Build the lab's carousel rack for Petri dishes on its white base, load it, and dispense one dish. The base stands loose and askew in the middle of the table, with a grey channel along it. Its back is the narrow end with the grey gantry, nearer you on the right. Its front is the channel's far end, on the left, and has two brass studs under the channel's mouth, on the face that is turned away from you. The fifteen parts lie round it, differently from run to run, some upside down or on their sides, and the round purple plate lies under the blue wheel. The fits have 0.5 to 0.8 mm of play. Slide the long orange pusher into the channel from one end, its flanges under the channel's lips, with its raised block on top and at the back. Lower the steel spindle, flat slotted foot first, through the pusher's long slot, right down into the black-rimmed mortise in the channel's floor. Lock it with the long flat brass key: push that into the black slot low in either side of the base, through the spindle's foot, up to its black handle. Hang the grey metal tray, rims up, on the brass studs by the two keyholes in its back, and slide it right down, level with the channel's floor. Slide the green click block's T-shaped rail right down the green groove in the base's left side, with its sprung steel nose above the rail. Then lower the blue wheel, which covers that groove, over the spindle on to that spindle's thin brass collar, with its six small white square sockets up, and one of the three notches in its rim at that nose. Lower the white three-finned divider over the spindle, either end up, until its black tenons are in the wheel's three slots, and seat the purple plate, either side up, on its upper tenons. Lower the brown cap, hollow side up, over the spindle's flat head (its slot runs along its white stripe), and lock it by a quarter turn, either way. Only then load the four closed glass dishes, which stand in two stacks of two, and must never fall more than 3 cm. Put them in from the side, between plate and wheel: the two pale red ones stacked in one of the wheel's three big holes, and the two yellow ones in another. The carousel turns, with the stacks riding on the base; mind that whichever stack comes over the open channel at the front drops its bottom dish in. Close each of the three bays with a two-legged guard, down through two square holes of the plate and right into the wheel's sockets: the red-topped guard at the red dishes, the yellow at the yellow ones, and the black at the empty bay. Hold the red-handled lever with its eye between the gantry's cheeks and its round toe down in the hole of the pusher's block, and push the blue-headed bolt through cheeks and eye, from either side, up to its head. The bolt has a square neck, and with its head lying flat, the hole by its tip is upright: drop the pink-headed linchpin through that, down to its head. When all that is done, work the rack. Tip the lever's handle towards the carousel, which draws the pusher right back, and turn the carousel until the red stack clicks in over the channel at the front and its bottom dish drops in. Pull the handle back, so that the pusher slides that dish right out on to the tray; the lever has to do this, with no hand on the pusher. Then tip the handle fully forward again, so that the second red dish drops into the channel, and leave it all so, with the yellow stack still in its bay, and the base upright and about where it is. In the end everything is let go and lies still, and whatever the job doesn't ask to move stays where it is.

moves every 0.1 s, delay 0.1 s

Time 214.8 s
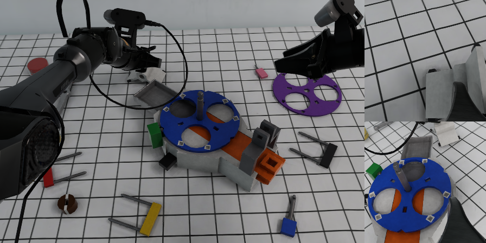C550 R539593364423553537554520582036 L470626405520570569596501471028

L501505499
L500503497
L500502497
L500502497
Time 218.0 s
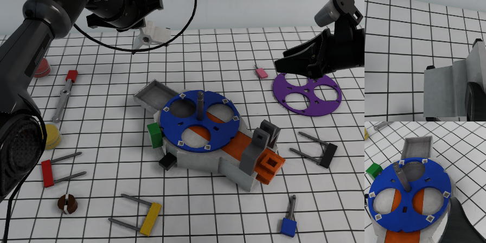C550 R539593364423553537554520582036 L475592395525571566594465502006

L509471475490486480494
L509473476490487480494
L509478475489487480494
L510482475488487480494
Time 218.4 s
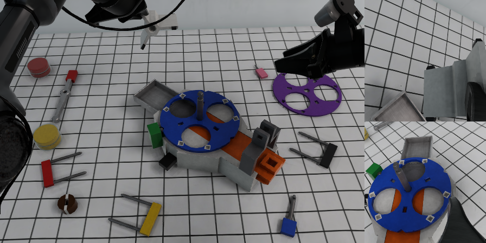C550 R539593364423553537554520582036 L478582389530571564583447520006

L510485475487487481494
L511488475487488481494
L511490475486488481494
L510492476486488481494
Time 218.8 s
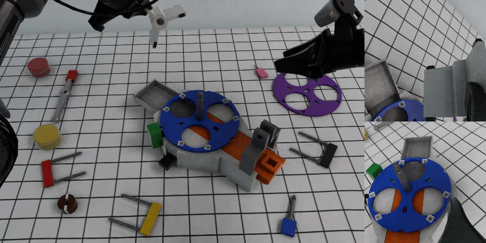C550 R539593364423553537554520582036 L481577382535572560566436539006

L510494477485488482494
L510496478485489482494
L510498479484489483494
L510500479483489483494
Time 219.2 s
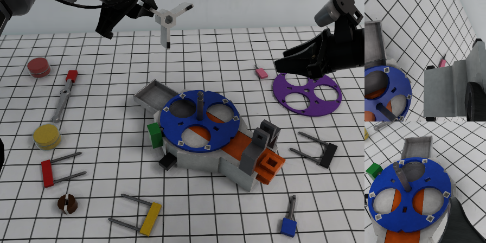C550 R539593364423553537554520582036 L484575376541573555546432557006

L510501480483488483494
L510503480483488483494
L509504481482489484494
L510504482482489484494
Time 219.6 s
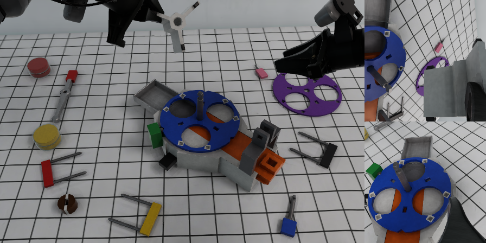C550 R539593364423553537554520582036 L487575371546574549528435571006

L509505483482489485494
L509506483481488485494
L508507483481488485494
L508508483480488485494
